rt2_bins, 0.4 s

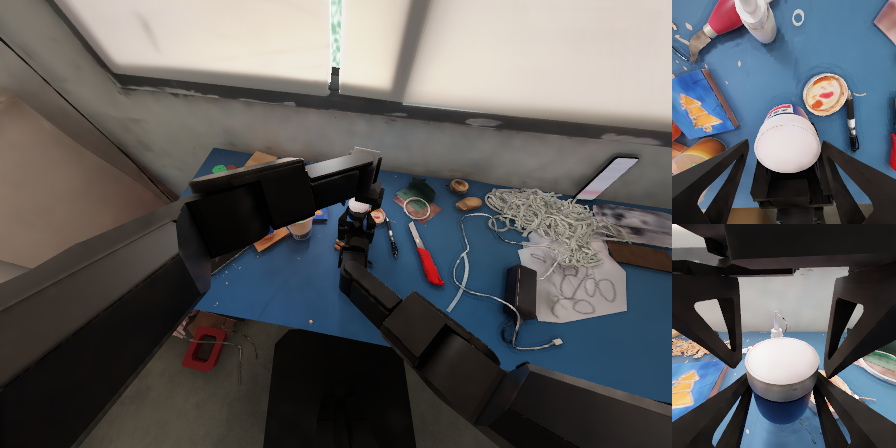R 583 -55 65, 99 -15 -4, -15 -99 1, 60. L 585 -52 93, -1 -1 -100, -29 -96 1, 79. Base. Camera 216 24 614, 51 -2 -86, -1 -100 1

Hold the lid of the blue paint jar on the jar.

0 129 128 127 128 126 129 204 127 125 132 125 127 42 52 128 128 128
